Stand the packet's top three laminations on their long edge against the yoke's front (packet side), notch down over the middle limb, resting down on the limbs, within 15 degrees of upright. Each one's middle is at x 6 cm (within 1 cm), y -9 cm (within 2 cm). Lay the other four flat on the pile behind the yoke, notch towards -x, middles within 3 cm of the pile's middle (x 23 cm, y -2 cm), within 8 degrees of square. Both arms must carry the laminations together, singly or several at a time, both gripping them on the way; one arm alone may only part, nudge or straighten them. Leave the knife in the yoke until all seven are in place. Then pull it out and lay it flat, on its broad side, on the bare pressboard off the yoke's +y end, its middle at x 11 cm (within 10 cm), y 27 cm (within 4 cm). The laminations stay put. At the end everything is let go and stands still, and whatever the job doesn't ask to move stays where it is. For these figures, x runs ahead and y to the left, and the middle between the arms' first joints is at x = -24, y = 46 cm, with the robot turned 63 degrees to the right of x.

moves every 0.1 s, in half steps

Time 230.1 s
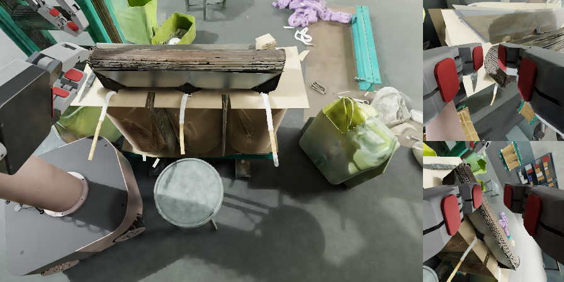C563 R422586341501535594549418530041e389562195 L383620417554580475582443494030e305562393

hold
hold
hold
hold
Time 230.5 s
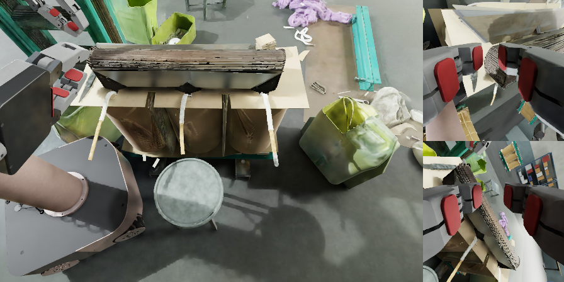C563 R422586341501535594549418530041e389562195 L383620417554580475582443494031e305562393

hold
hold
hold
L500500500500500500505
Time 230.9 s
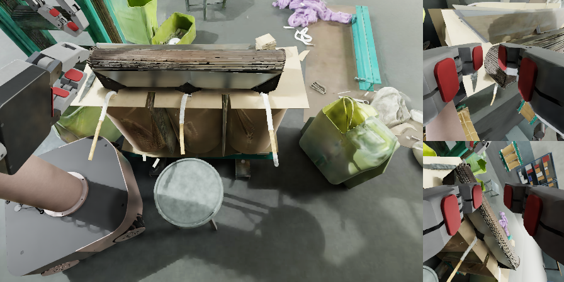C563 R422586341501535594549418530041e389562195 L383620417554580475582443494031e305562393

hold
hold
hold
L500500500500500500505
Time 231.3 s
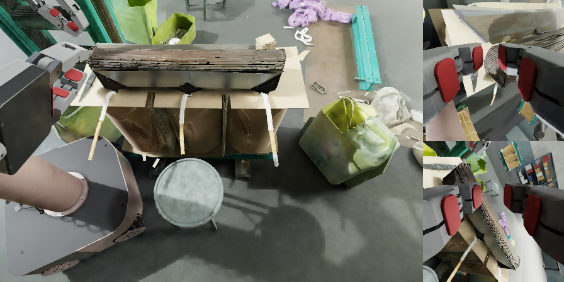C563 R422586341501535594549418530041e389562195 L383620417554580475582443494030e305562393

hold
hold
hold
L500500500500500500505
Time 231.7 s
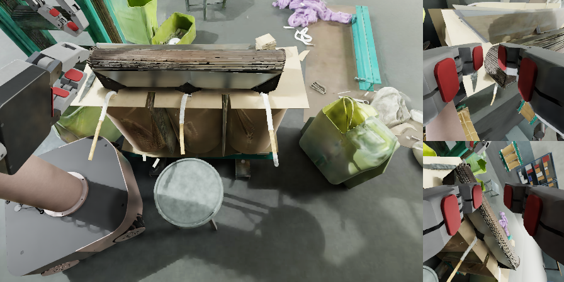C563 R422586341501535594549418530041e389562195 L383620417554580475582443494030e305562393

hold
hold
hold
hold
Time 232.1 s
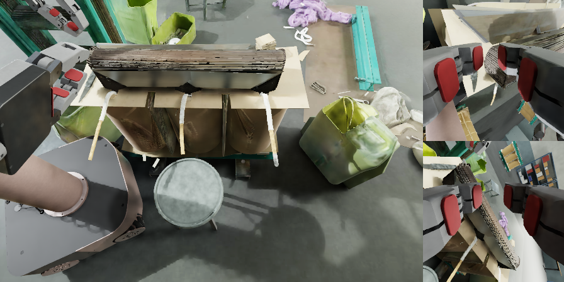C563 R422586341501535594549418530041e389562195 L383620417554580475582443494030e305562393

hold
hold
hold
hold
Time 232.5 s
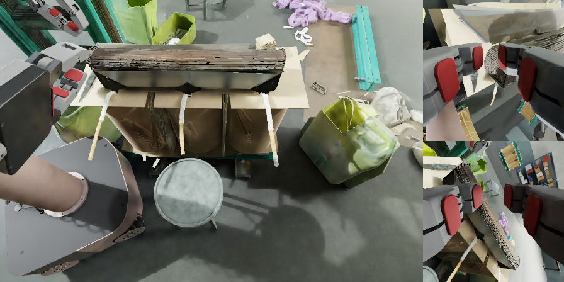C563 R422586341501535594549418530041e389562195 L383620417554580475582443494030e305562393

hold
hold
hold
L500500500500500500506
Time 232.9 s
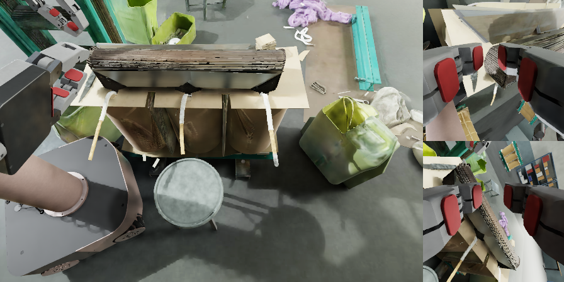C563 R422586341501535594549418530041e389562195 L383620417554580475582443494030e305562393

hold
hold
hold
hold
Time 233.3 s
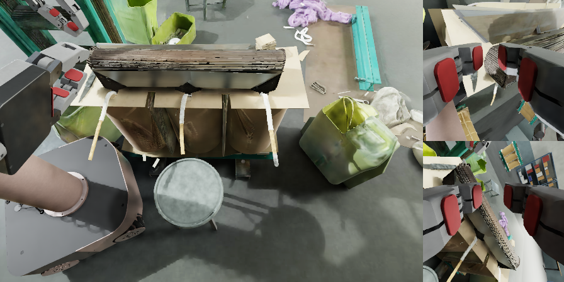C563 R422586341501535594549418530041e389562195 L383620417554580475582443494031e305562393

hold
L500500500500500500540
L500500500500500500540
L500500500500500500540
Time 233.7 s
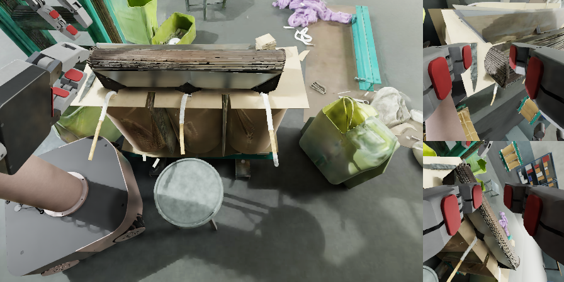C563 R422586341501535594549418530041e389562195 L383620417554580475582443494076e305562393

L500500500500500500540
L500500500500500500520
hold
hold
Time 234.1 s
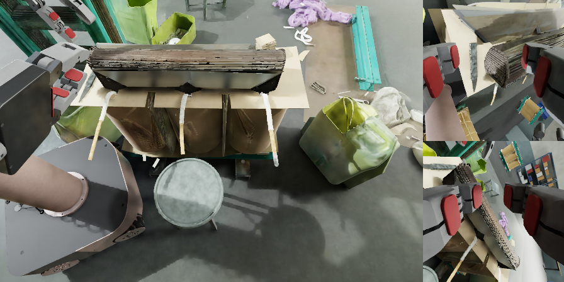C563 R422586341501535594549418530041e389562195 L383620417554580475582443494106e305562393

hold
hold
hold
hold
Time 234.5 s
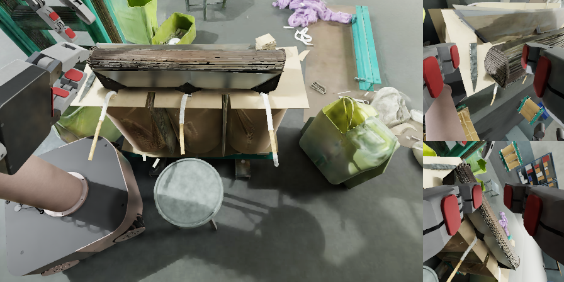C563 R422586341501535594549418530041e389562195 L383620417554580475582443494106e305562393

hold
hold
hold
hold
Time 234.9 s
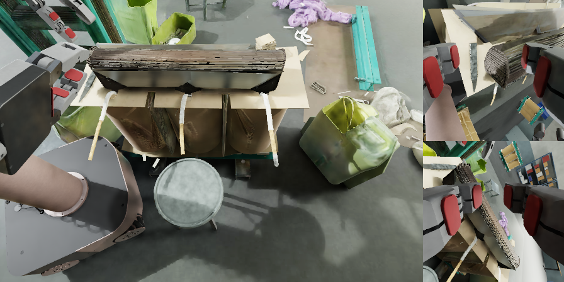C563 R422586341501535594549418530041e389562195 L383620417554580475582443494106e305562393

hold
hold
hold
hold
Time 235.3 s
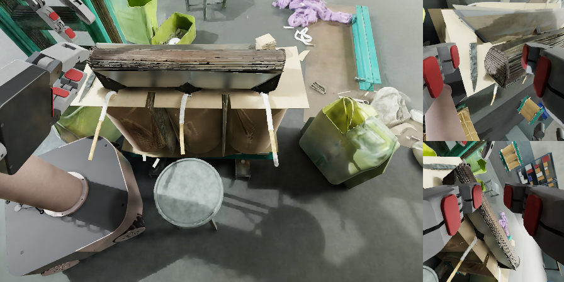C563 R422586341501535594549418530041e389562195 L383620417554580475582443494106e305562393

done
